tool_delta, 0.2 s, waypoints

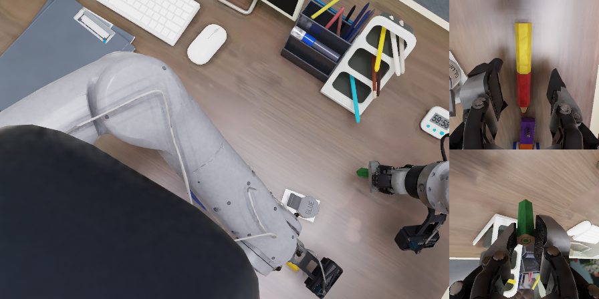R 293 794 91, -27 94 20, -96 -26 -10, 19. L 121 908 -68, 23 96 -19, -63 0 -78, 45. Camera 967, 0 98 18, 100 0 0

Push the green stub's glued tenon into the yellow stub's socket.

R500500500500500500481 L501499505500501500501
